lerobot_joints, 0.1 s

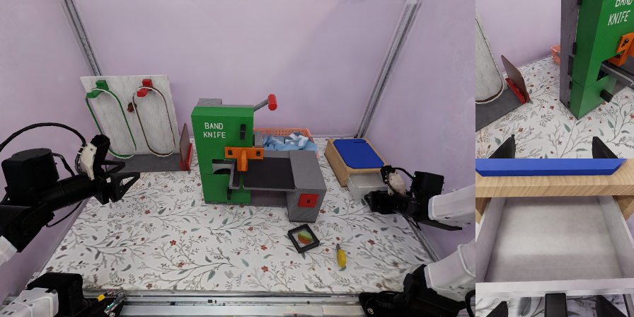R joints -19 86 24 20 -19 -17, 340 -468 42, 79 5 -62, 7 -100 1, 72. L joints -4 36 32 -15 32 10, 252 293 252, 76 -59 -26, -61 -79 -1, 66. Camera -174 6 647, 77 1 -64, 0 -100 -1
{"right_j1.pos": -18.9, "right_j2.pos": 86.1, "right_j3.pos": 24.0, "right_j4.pos": 19.6, "right_j5.pos": -18.7, "right_j6.pos": -16.5, "right_grip.pos": 76, "left_j1.pos": -3.7, "left_j2.pos": 35.8, "left_j3.pos": 32.3, "left_j4.pos": -15.4, "left_j5.pos": 31.9, "left_j6.pos": 9.9, "left_grip.pos": 70}

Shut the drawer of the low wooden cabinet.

{"right_j1.pos": -16.0, "right_j2.pos": 91.8, "right_j3.pos": 30.0, "right_j4.pos": 22.7, "right_j5.pos": -16.5, "right_j6.pos": -12.9, "right_grip.pos": 77, "left_j1.pos": -3.7, "left_j2.pos": 35.8, "left_j3.pos": 32.3, "left_j4.pos": -15.4, "left_j5.pos": 31.9, "left_j6.pos": 9.9, "left_grip.pos": 70}
